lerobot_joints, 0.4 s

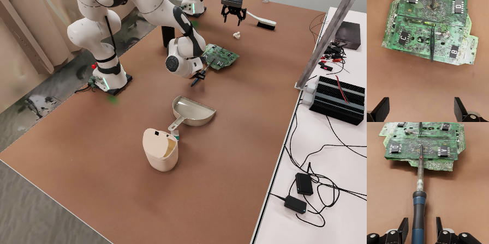R joints -18 29 39 -138 89 155 -155, 426 -243 33, 7 72 -69, 100 -9 1, 43. L joints 7 22 -51 -115 19 129 37, 456 134 187, -1 -6 -100, -100 0 1, 88. Camera 850 -1140 859, -32 52 -79, 87 50 -2
{"right_j1.pos": -17.8, "right_j2.pos": 29.1, "right_j3.pos": 38.6, "right_j4.pos": -138.1, "right_j5.pos": 88.5, "right_j6.pos": 155.4, "right_j7.pos": -154.9, "right_grip.pos": 48, "left_j1.pos": 6.9, "left_j2.pos": 22.3, "left_j3.pos": -51.0, "left_j4.pos": -115.2, "left_j5.pos": 19.3, "left_j6.pos": 129.3, "left_j7.pos": 37.1, "left_grip.pos": 100}

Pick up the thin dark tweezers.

{"right_j1.pos": -21.0, "right_j2.pos": 9.8, "right_j3.pos": 41.8, "right_j4.pos": -144.9, "right_j5.pos": 80.9, "right_j6.pos": 145.2, "right_j7.pos": -137.9, "right_grip.pos": 49, "left_j1.pos": 6.9, "left_j2.pos": 22.0, "left_j3.pos": -50.8, "left_j4.pos": -115.4, "left_j5.pos": 19.5, "left_j6.pos": 129.4, "left_j7.pos": 37.0, "left_grip.pos": 100}
